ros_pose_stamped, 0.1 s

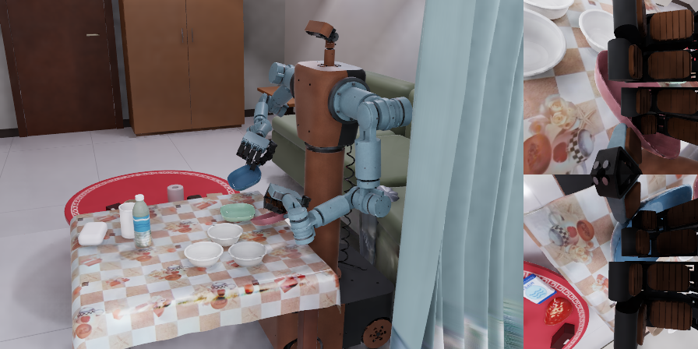R 235 -197 172, 19 -16 -97, -83 -55 -8, 0, tips -70 -83 97, -68 -97 102, -39 -86 79, -14 -81 61, 5 -92 52. L 244 157 103, 25 -3 -97, 14 -99 7, 0, tips -71 87 94, -66 100 99, -38 88 77, -12 82 61, 8 92 53. Camera 905 1736 894, -32 -88 -34, -94 34 0
right_pose: {position: {x: 0.2354, y: -0.1969, z: 0.1719}, orientation: {x: 0.873, y: -0.471, z: 0.123, w: 0.023}}
right_gripper: {position: 0.0000}
right_thumb: {thumb_x: -0.0701, thumb_y: -0.0834, thumb_z: 0.0967}
right_index: {index_x: -0.0680, index_y: -0.0968, index_z: 0.1020}
right_middle: {middle_x: -0.0394, middle_y: -0.0860, middle_z: 0.0787}
right_ring: {ring_x: -0.0141, ring_y: -0.0812, ring_z: 0.0607}
right_little: {little_x: 0.0053, little_y: -0.0920, little_z: 0.0524}
left_pose: {position: {x: 0.2439, y: 0.1572, z: 0.1030}, orientation: {x: 0.989, y: 0.073, z: 0.125, w: 0.026}}
left_gripper: {position: 0.0000}
left_thumb: {thumb_x: -0.0706, thumb_y: 0.0872, thumb_z: 0.0942}
left_index: {index_x: -0.0665, index_y: 0.1002, index_z: 0.0992}
left_middle: {middle_x: -0.0376, middle_y: 0.0878, middle_z: 0.0766}
left_ring: {ring_x: -0.0121, ring_y: 0.0825, ring_z: 0.0613}
left_little: {little_x: 0.0083, little_y: 0.0917, little_z: 0.0533}

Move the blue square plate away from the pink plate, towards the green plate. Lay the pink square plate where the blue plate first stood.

right_pose: {position: {x: 0.2345, y: -0.2383, z: 0.1775}, orientation: {x: 0.860, y: -0.494, z: 0.125, w: 0.032}}
right_thumb: {thumb_x: -0.0703, thumb_y: -0.0834, thumb_z: 0.0966}
right_index: {index_x: -0.0683, index_y: -0.0975, index_z: 0.1025}
right_middle: {middle_x: -0.0393, middle_y: -0.0859, middle_z: 0.0784}
right_little: {little_x: 0.0053, little_y: -0.0922, little_z: 0.0528}
left_pose: {position: {x: 0.2505, y: 0.1349, z: 0.1029}, orientation: {x: 0.992, y: 0.014, z: 0.124, w: 0.034}}
left_index: {index_x: -0.0664, index_y: 0.0999, index_z: 0.0990}
left_middle: {middle_x: -0.0375, middle_y: 0.0875, middle_z: 0.0762}
left_ring: {ring_x: -0.0120, ring_y: 0.0824, ring_z: 0.0611}
left_little: {little_x: 0.0083, little_y: 0.0915, little_z: 0.0529}
